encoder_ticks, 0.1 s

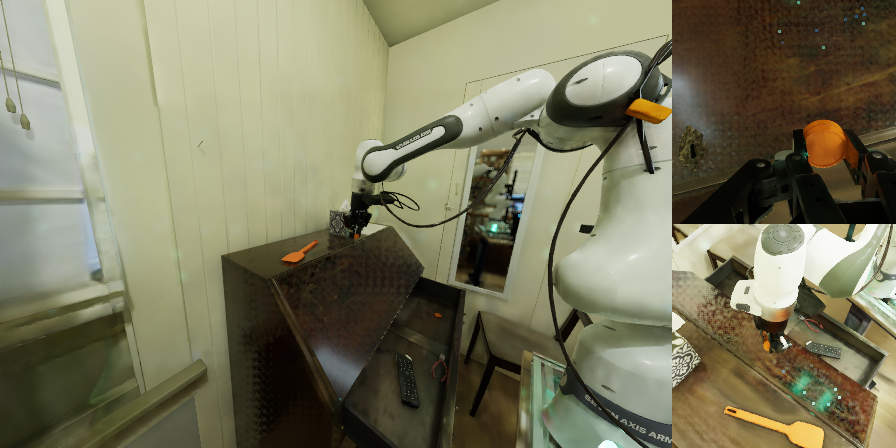R joints -50 11 54 -108 -12 122 15, 629 4 457, 13 -2 -99, 10 99 0, 31. Camera 159 568 642, 70 -68 -19, -69 -72 4
1477,2178,2663,822,1906,3439,2224,31

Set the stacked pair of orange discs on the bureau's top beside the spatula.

1569,2298,2632,963,1824,3376,2289,0
